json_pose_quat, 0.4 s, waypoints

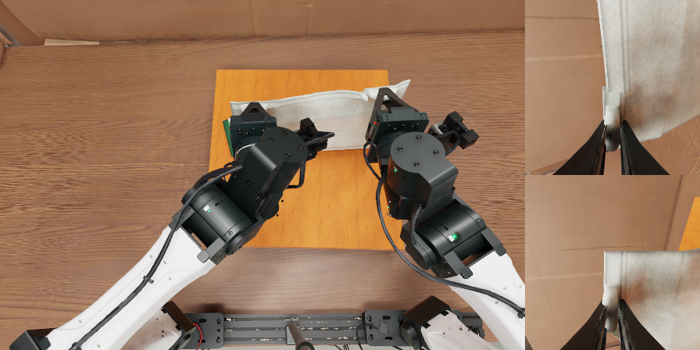R 348 -141 371, 98 1 -20, -20 0 -98, 11. L 342 62 351, 93 3 -37, -37 1 -93, 11. Camera 45 32 888, 33 3 -94, -2 -100 -4
{"right": {"position": [0.348, -0.141, 0.371], "rotation": [0.451, -0.551, 0.544, -0.443], "gripper": 0.011}, "left": {"position": [0.342, 0.062, 0.351], "rotation": [0.408, -0.589, 0.583, -0.383], "gripper": 0.011}}

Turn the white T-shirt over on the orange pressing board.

{"right": {"position": [0.239, -0.146, 0.229], "rotation": [0.438, -0.597, 0.576, -0.347], "gripper": 0.000}, "left": {"position": [0.229, 0.058, 0.232], "rotation": [0.319, -0.637, 0.627, -0.316], "gripper": 0.000}}
